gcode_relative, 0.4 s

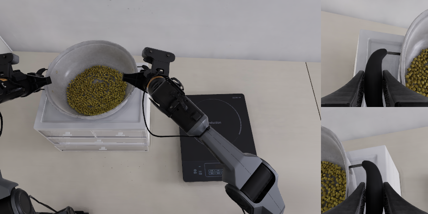R 407 61 315, 67 28 -69, 5 -94 -34, 20. L 385 389 309, 68 -10 -73, 8 -97 21, 21. Camera 3 2 935, 44 2 -90, 5 -100 0

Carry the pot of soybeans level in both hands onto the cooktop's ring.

T1 G91 G1 X0.0 Y0.5 Z-0.5 A0.0 B0.0 C0.0 S0.0
T2 G91 G1 X0.0 Y0.0 Z-0.4 A-0.1 B0.3 C0.0 S0.0
